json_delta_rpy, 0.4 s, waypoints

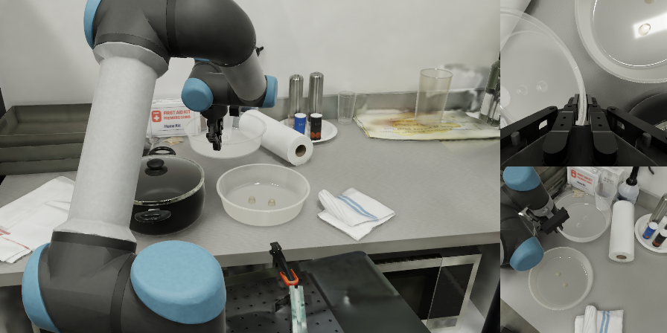R 775 -34 134, 22 -4 -98, -95 20 -22, 10. Camera -483 -68 734, 88 -4 -47, -5 -100 0

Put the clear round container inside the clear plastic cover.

{"arm": {"position": {"x": -117.6, "y": -79.9, "z": 7.0}, "rotation": {"roll": 0.3, "pitch": 0.0, "yaw": 2.9}, "grip": 0.00}}
